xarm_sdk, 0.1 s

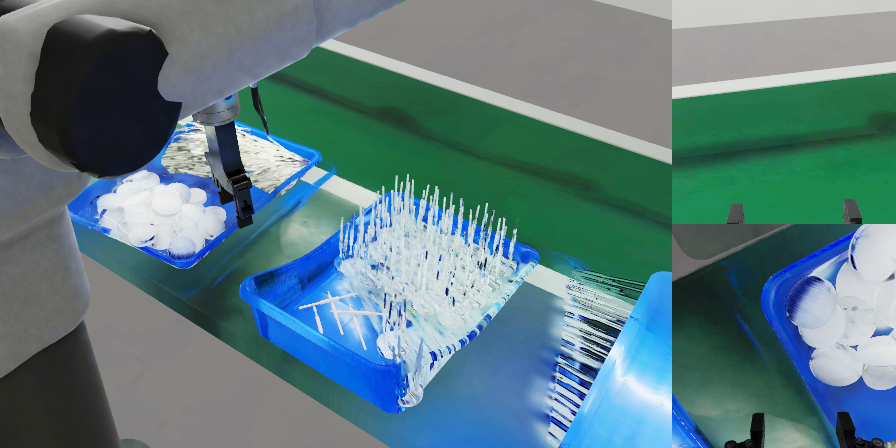R 317 -11 77, 7 -3 -100, 39 92 0, 50. L 561 223 105, 94 -14 -32, -15 -99 -1, 70. Camera -206 -564 634, 63 47 -62, 60 -80 1
right.set_servo_cartesian([317.0, -10.6, 77.3, -179.9, 4.5, 156.9])
right.set_gripper_position(612)
left.set_servo_cartesian([561.1, 223.1, 105.0, -178.7, -71.6, -9.6])
left.set_gripper_position(850)

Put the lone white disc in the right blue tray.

right.set_servo_cartesian([320.4, 14.9, 75.0, -180.0, 3.4, 160.7])
right.set_gripper_position(618)
